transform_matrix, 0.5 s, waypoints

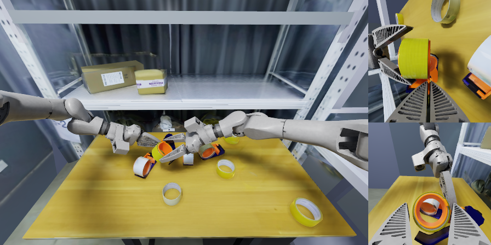R 522 119 164, 2 89 -46, 100 -1 4, 104. L 589 155 138, 24 -80 -55, 3 57 -82, 4. Base. Camera 51 28 649, 82 0 -58, 1 -100 0
right matrix: -0.028 0.999 0.022 0.522 0.460 -0.006 0.888 0.119 0.887 0.035 -0.460 0.164; gripper: 0.104
left matrix: -0.971 0.032 0.236 0.589 -0.175 0.574 -0.800 0.155 -0.161 -0.818 -0.552 0.138; gripper: 0.004
base: 0.000 0.000 0.000

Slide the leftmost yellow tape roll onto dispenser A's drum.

right matrix: -0.033 0.999 0.029 0.523 0.461 -0.011 0.887 0.094 0.887 0.043 -0.460 0.176; gripper: 0.106
left matrix: -0.972 0.029 0.231 0.587 -0.169 0.596 -0.785 0.153 -0.161 -0.802 -0.575 0.134; gripper: 0.000
